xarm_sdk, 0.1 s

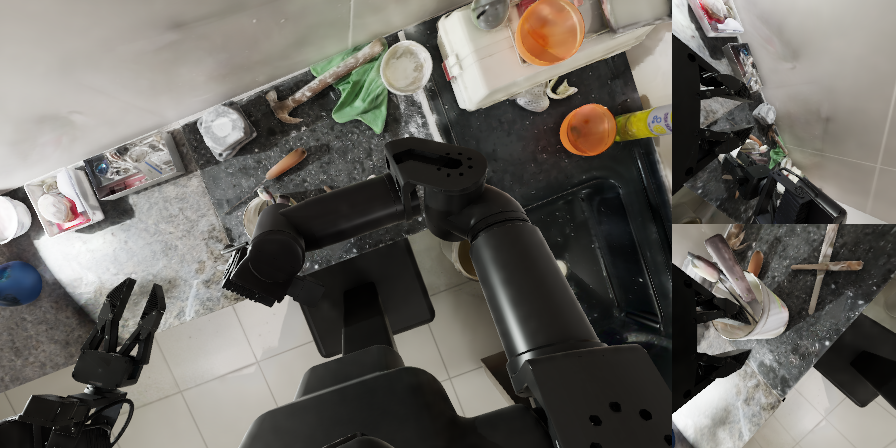R 242 122 107, 19 17 -97, -65 76 0, 43. L 244 297 290, 75 -48 -45, -53 -85 1, 43. Camera 286 -99 880, -9 6 -99, -34 -94 -3
right.set_servo_cartesian([241.6, 122.3, 107.4, 179.8, 14.9, -139.7])
right.set_gripper_position(358)
left.set_servo_cartesian([243.5, 296.6, 290.4, 179.1, -63.1, -31.2])
left.set_gripper_position(356)

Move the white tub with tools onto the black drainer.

right.set_servo_cartesian([242.7, 123.7, 99.8, 179.8, 14.8, -139.8])
right.set_gripper_position(361)
left.set_servo_cartesian([243.5, 296.4, 290.4, 179.2, -63.1, -31.4])
left.set_gripper_position(358)
